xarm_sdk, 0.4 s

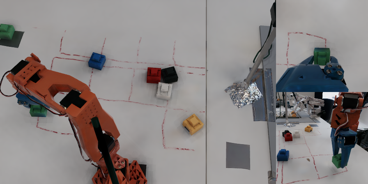R 125 190 41, 3 0 -100, -7 100 0, 30. Camera -212 -52 763, 47 4 -88, 8 -100 0
arm.set_servo_cartesian([125.0, 190.0, 41.5, -180.0, 1.9, -176.1])
arm.set_gripper_position(224)

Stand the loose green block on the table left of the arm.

arm.set_servo_cartesian([123.7, 196.3, 15.3, -179.6, 1.7, -174.8])
arm.set_gripper_position(343)
